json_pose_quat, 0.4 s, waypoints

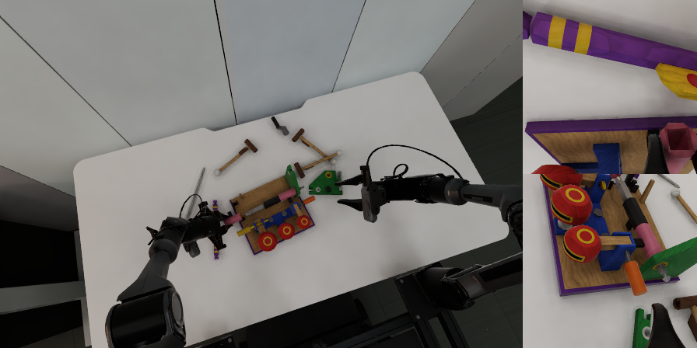R 304 -158 147, 39 72 -57, 90 -16 41, 44. L 347 180 48, 7 -51 -86, 99 12 1, 21. Camera 197 119 916, 29 -10 -95, -33 -94 0
{"right": {"position": [0.304, -0.158, 0.147], "rotation": [0.126, -0.619, -0.635, -0.445], "gripper": 0.044}, "left": {"position": [0.347, 0.180, 0.048], "rotation": [0.205, 0.642, 0.718, -0.174], "gripper": 0.021}}

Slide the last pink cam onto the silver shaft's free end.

{"right": {"rotation": [0.126, -0.619, -0.635, -0.446]}, "left": {"position": [0.344, 0.177, 0.049], "rotation": [0.204, 0.641, 0.716, -0.183], "gripper": 0.000}}
